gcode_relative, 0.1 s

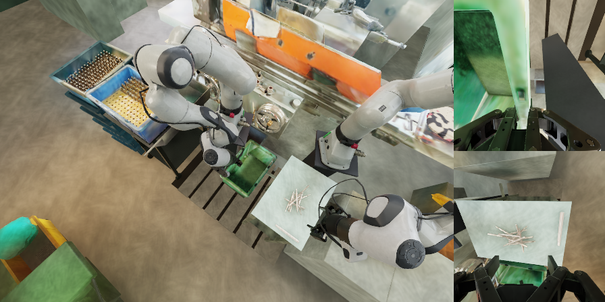R -448 -181 110, 26 21 -94, -91 38 -17, 87. L -190 208 -113, 44 -26 -86, 38 92 -8, 16. Camera -628 170 897, 42 10 -90, 28 -96 3

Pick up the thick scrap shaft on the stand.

T1 G91 G1 X-0.6 Y-0.2 Z0.0 A0.0 B0.0 C0.0 S87.8
T2 G91 G1 X0.0 Y0.0 Z0.0 A0.0 B0.0 C0.0 S0.0
